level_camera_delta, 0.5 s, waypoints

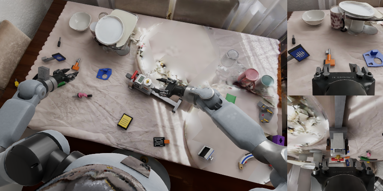R 59 881 386, -74 50 45, -52 0 -85, 57. L -398 938 494, 26 67 69, 94 -1 -34, 55. Camera 1011, 0 94 35, 100 0 0

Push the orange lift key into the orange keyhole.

R500500500500500500499 L472524518496493503501
